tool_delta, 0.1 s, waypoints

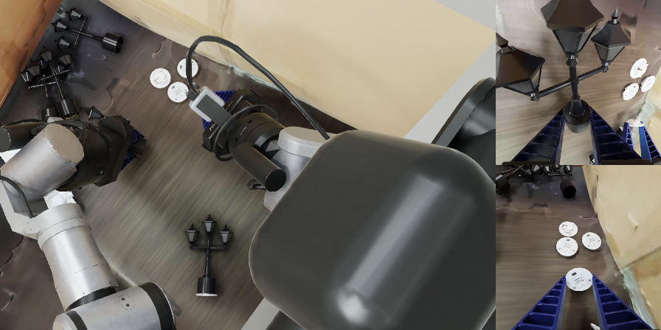R -69 1079 305, -53 63 56, 61 -18 77, 36. L -203 1092 230, 28 90 33, 37 -42 82, 32. Camera 1121, 0 98 17, 100 0 0

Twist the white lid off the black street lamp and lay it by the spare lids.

R490499510500500500464 L504503501499501500468
